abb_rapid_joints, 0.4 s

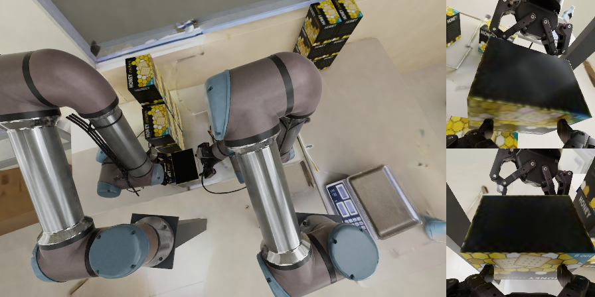R joints 114 -32 130 -192 -51 99, 293 153 226, -16 60 -78, 97 24 -2, 88. L joints 101 -31 143 -188 -133 -98, 266 256 224, -11 -69 -72, -91 -22 34, 88. Camera 83 1 1175, 29 4 -96, -1 -100 -4
T_ROB_R: MoveAbsJ [113.9,-32.4,130.2,-192.0,-50.8,98.7], vmax, fine, tool0;
T_ROB_R: g_MoveTo 87.6;
T_ROB_L: MoveAbsJ [100.7,-30.7,143.3,-188.3,-132.6,-97.8], vmax, fine, tool0;
T_ROB_L: g_MoveTo 87.6;

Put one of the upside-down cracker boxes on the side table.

T_ROB_R: MoveAbsJ [109.6,-33.6,133.1,-190.2,-50.1,92.8], vmax, fine, tool0;
T_ROB_L: MoveAbsJ [93.7,-27.5,144.9,-199.9,-134.5,-107.5], vmax, fine, tool0;
